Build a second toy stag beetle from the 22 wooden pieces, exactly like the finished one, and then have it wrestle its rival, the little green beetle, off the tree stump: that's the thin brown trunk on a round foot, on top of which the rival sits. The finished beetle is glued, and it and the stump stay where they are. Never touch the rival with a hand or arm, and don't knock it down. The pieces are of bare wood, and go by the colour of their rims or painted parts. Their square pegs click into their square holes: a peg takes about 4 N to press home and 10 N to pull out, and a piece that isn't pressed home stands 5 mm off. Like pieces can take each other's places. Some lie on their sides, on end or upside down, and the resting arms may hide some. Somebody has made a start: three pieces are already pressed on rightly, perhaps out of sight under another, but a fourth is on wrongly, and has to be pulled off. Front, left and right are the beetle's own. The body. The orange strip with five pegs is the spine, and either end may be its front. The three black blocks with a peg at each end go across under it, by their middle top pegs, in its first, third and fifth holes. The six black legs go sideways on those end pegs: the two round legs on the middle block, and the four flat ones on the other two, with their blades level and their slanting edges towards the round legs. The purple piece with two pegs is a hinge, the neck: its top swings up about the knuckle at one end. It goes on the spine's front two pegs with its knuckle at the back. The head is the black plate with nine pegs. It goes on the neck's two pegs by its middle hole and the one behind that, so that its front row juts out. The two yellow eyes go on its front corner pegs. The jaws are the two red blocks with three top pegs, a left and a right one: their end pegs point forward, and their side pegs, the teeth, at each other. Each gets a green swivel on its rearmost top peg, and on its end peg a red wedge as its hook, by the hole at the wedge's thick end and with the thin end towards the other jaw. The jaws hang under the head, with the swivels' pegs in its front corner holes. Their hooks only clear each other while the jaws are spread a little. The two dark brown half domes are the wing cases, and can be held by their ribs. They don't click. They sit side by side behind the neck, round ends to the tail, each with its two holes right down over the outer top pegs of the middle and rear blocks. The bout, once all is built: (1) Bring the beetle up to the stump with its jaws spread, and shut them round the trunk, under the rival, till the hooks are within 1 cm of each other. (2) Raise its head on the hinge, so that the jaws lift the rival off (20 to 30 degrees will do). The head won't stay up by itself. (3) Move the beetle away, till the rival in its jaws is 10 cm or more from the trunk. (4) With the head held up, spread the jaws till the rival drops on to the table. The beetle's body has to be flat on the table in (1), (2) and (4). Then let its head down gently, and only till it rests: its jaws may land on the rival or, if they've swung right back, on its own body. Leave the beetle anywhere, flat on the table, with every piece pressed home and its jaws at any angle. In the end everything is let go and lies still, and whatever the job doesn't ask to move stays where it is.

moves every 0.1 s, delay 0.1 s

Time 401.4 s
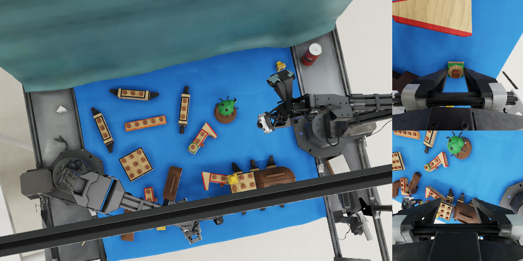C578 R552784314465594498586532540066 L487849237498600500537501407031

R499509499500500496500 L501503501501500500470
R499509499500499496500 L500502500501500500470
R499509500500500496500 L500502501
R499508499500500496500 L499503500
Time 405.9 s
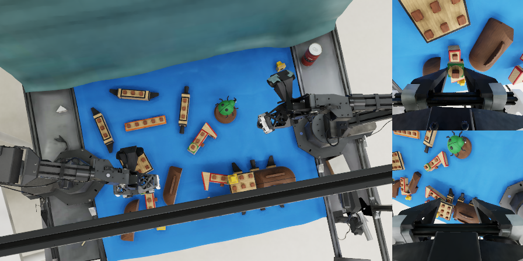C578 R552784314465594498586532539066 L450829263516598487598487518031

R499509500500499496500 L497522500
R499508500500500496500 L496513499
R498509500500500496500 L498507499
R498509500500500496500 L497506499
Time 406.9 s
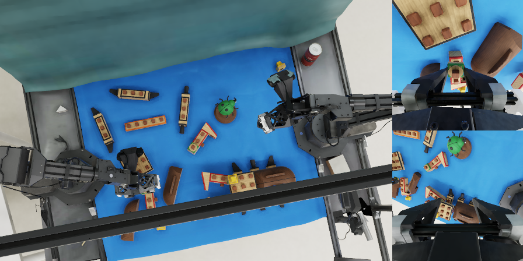C578 R552784314465594498586532540066 L450834263516598487597486519031

R498509500500500496500 L497505499
R498508499500500497500 L497505499
R498509500500500496500 L497505499
R499509500500499496500 L497506500
R499508500500500496500 L498504499
R499509500500500496500 L497505499
R499509500501500496500 L497505499
R499508499500499496500 L497505499
R498509500500499496500 L497505499
R498508499500500496500 L497505499
R499508499500499496500 L497504499
R499509500500499496500 L498504500
R499508499500500496500 L497505499
R498509500501500496500 L497504499
R499509500501500496500 L497505499
R499508500500499496500 L496505499
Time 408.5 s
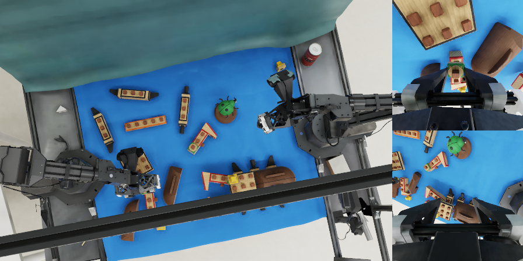C578 R552784314466594498586532540066 L450834263516598487597486519031

R499509499500499496500 L497504499
R499509499500500496500 L497505500
R499509499500499496500 L497505500
R499509500500499496500 L498505499
R498508500500500497500 L500504499504501503490
R499509499500499496500 L500504499509501505490
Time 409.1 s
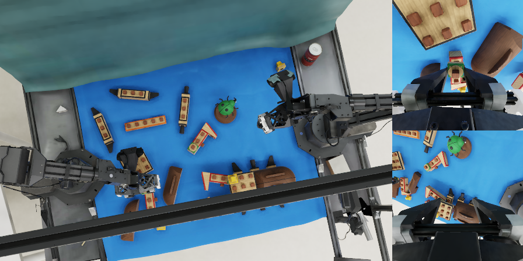C578 R552784314465594498586532539066 L450835263516598488597487520031

R498508500500499496500 L501505498507501504490
R499508500501499496500 L500507497504502503490
R499509499500500496500 L499508500
R499509500501500496500 L498508499
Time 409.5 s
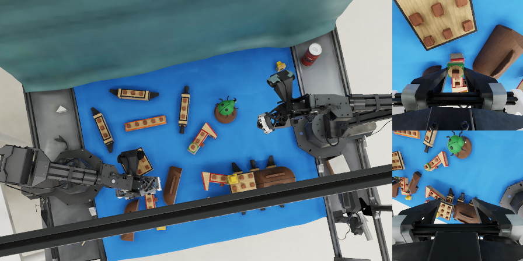C578 R552784314465594498586532540066 L450836263512599495598489518031

R498509500500500496500 L498508499
R498508500500500496500 L498508498
R499508499500500496500 L497509498
R499509499500500496500 L498508499
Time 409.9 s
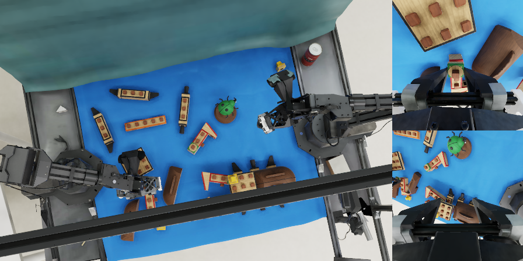C578 R552784314465594498586532540066 L450837263513599495598488518031

R498508500500500497500 L496509499
R498509499500500496500 L496509498
R498508500500500496500 L497509498
R499510500500499496500 L497509498
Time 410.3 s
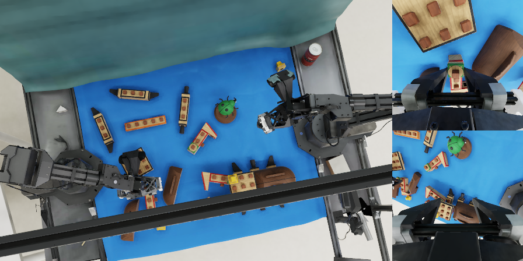C578 R552784314465594498586532540066 L451838263513599495598488518031

R499509500500499496500 L500500500500500500490
R499509500500500496500
R499509499500500496500
R499509500500500496500
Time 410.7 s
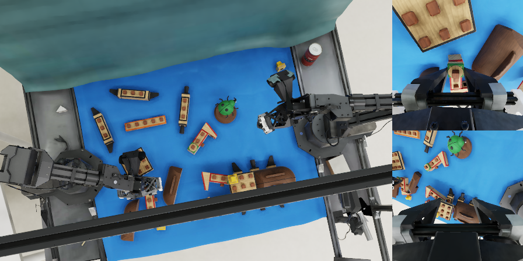C578 R552784314465594498586533540066 L451838263514599495598488518031

R499509500501500496500
R499509500501499496500 L501501498
R499508500500500496500 L500503496500501502490
R499509499500500496500 L501506496
R499509500500500496500 L502506497
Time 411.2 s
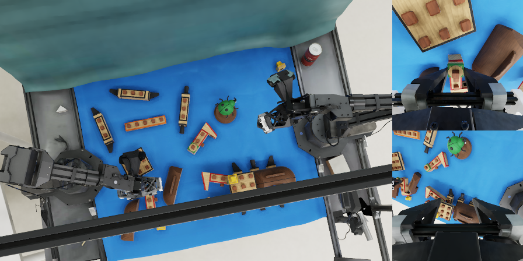C578 R552784314465594498586532540066 L451838263513599495598488518031

R499509499500499496500 L501505497
R499509499500500496500 L502503497
R499508500500500496500 L501500497
R499508500500500496500 L503499497
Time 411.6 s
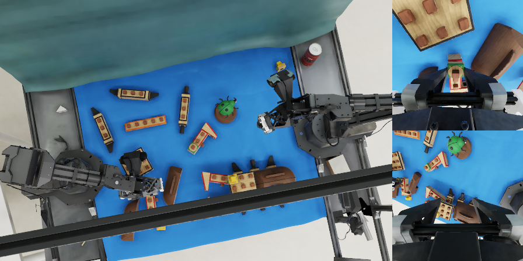C578 R552784314465594498586532539066 L452838263513599495598488518031

R499509500500500496500 L502500497
R498509499500499496500 L502501497
R498508500500500497500 L502504498
R498509499500500496500 L502505497
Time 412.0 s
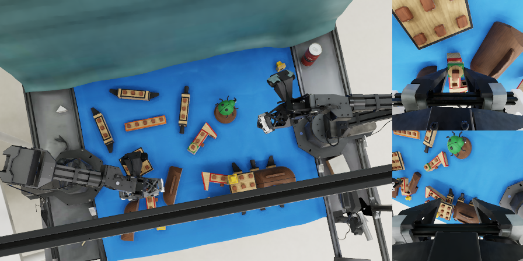C578 R552784314465594498586532539066 L452838262513599495598488518031

R499509500500499496500 L501506498502500503490
R498508499500499497500 L499505499504500505490
R499509500500500496500 L499503499505501507490
R499509500501500496500 L498503500505501508490
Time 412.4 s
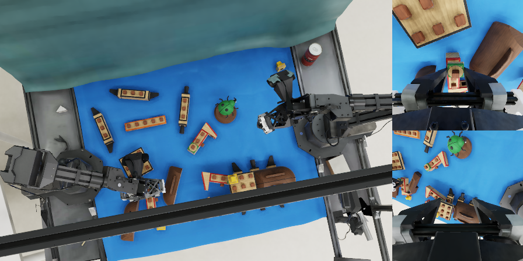C578 R552784314465594498586533540066 L453838262511599497598490518030

R499508500500500496500 L497503499505501509490
R499509500500500496500 L498502500505500508490
R499509499500500496500 L498503499505501508490
R499509499500499496500 L498504500505500508490
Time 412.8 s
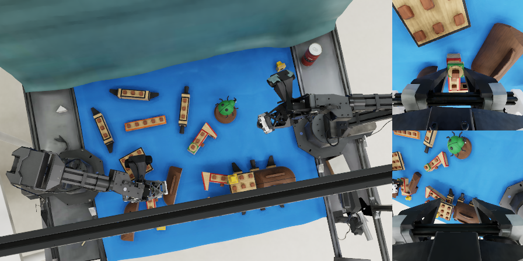C578 R552784314465594498586532540066 L453838262503600503598497517030

R499509499500499496500 L498503499503500506490
R499508500500500496500 L499502500502500503490
R499508499500500496500 L498502500
R499509499500500496500 L498501500
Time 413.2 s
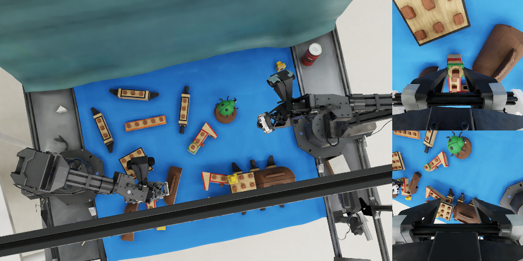C578 R552784314465594498586532540066 L453838262498600506599501517031

R499509500500500496500 L500500500500500500490
R498508500500500497500 L500500500
R499509500500500496500
R499508499500500496500 L498501500
R499509500500500496500 L497501500
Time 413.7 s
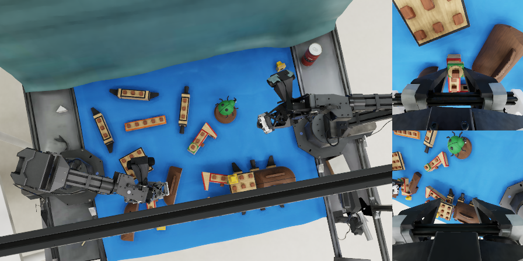C578 R552784314465594498586533540066 L453838262498600506599501517031

R499509500500500496500 L498500500
R499508500500499496500 L497500500
R499509500500500496500 L497501499
R499509500500500496500 L498501500
R499508499500500496500 L498501500
R499509500500500496500 L497500500
R499508500500500496500 L498500500
R499509500500500496500
R499508500500500496500 L498501500
R499509500500500496500 L497502500
R498509500501500496500 L497501500
R499509500501500496500 L498501500
R499508499500500496500 L498501500
R499508499500499496500 L497501500
R499509499500500496500 L497501500
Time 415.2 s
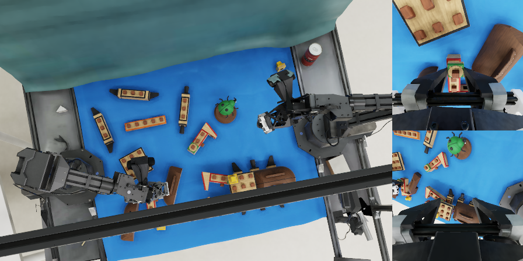C578 R552784314465594499586532539066 L453838262498600506599501517031

R499509499500500496500 L498501500
R499509499500499496500 L497501500
R499508499500500496500 L498500500
R499509499500500496500 L497501500
R498508499500500496500 L497501500
R499509499500499496500 L497501500
R498508499500499496500 L498500500
R499509499500500496500 L498500500
R499508500500500496500 L498501500
R498508499500499496500 L497490500
R498508500500500497500 L497480499499500500490
R499510499500499496500 L494472502496500494490
R499509499500500496500 L493469504492501488490
R499509499500499496500 L492484505493500488490
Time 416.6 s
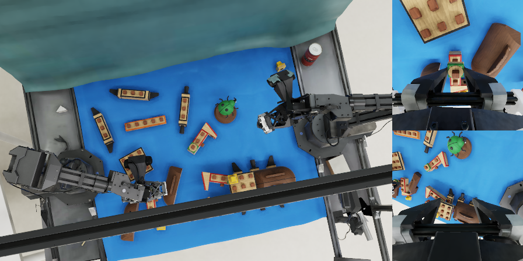C578 R552784314465594498586533539066 L452831262503600503599497517030

R499509499500499496500 L493502505495499491490
R499509500500500496500 L495517502497500496490
R499508500500500496500 L496523501
R499509500501499496500 L497519501
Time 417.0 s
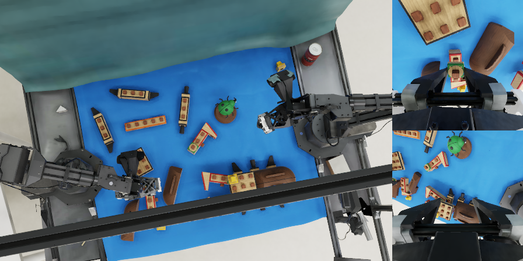C578 R552784314465594498586533539066 L451831263514599497598487517031

R499509500500500496500 L497512502
R499509500500500496500 L497506501
R499509500500500496500 L497505502
R499509499500499496500 L497504501
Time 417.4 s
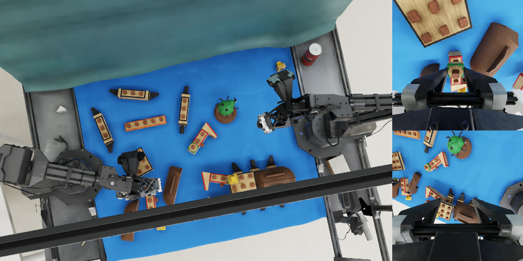C578 R552784314465594498586533539066 L451833263514599496598486517031

R498508500500500496500 L496504502
R499509499500499496500 L496504502
R499508500500500496500 L497504502
R499507500500500497500 L498503501
R499508500500499497500 L496505501
R499509500501499496500 L497504501
R498508500501500496500 L497504502
R499509500500500496500 L496504501
R499509499500500496500 L497504501
R499509499500500496500 L497504501
R499509499500499496500 L496504502
R499508499500500496500 L497504501
R499508500500500496500 L496504502
R499510500500500496500 L497504502
R498509499500500496500 L497504501
R499509500500500496500 L497504501
R499509500500500496500 L497504501
R499509499500500496500 L497504501
R499509499500499496500 L497504502
R499509500500500496500 L497504501
R499509500500500496500 L497506503
R498508500500500496500 L496508504499500503490
R498509499500500496500 L495509504499500504490
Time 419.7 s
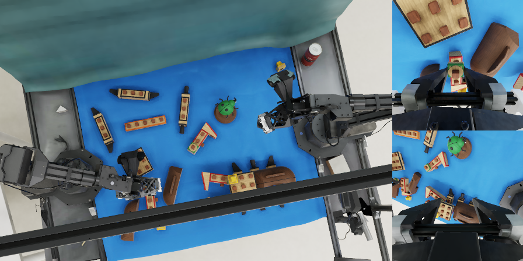C578 R552784314465594498586533539066 L451834263514599496598487517031

R499508499500499496500 L497509502
R499509499500499496500 L497509500
R499509500500500496500 L498508500
R498509500500500496500 L497508500
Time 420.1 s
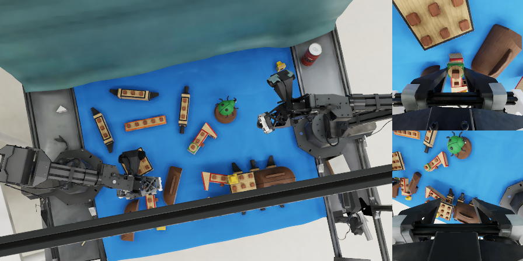C578 R552784314465594498586532539066 L451835263513599495598488518031

R498508500500500496500 L497508499
R499508500500500496500 L497508499
R498508499500499496500 L497508499
R499509499500500496500 L497508499
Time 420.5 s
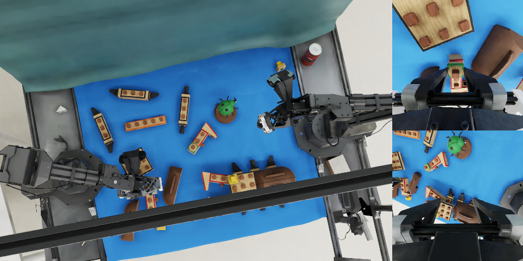C578 R552784314465594498586532539066 L451837263513599495598488518031

R499509499500500496500 L497509498
R499509499500499496500 L497509498
R499509500500500496500 L497508499
R498509500500500496500 L497508498
